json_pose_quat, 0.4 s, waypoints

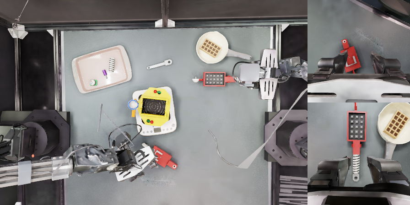R 219 -278 82, 3 36 -93, 100 0 4, 32. L -103 56 96, -41 -41 -81, -59 80 -11, 50. Camera 149 -1 773, -3 6 -100, 0 -100 -6
{"right": {"position": [0.219, -0.278, 0.082], "rotation": [0.118, -0.691, -0.698, -0.144], "gripper": 0.032}, "left": {"position": [-0.103, 0.056, 0.096], "rotation": [0.272, 0.283, -0.908, 0.143], "gripper": 0.050}}

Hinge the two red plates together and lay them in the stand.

{"right": {"position": [0.214, -0.290, 0.040], "rotation": [0.119, -0.698, -0.695, -0.125], "gripper": 0.033}, "left": {"position": [-0.091, 0.040, 0.084], "rotation": [0.298, 0.380, -0.860, 0.162], "gripper": 0.051}}
